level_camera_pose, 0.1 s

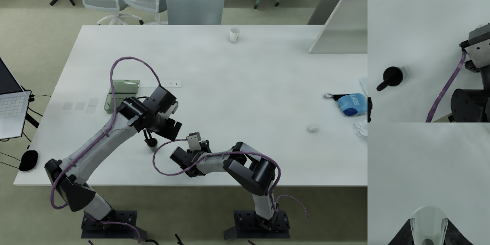R 96 872 431, 37 40 84, 81 -58 -8, 21. L -72 667 395, 19 91 37, 89 0 -45, 90. Camera 940, 0 85 53, 100 0 0
R524718358537540584581442492021 L482667349519591537589500455090

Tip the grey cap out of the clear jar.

R523716358538538584542412521011
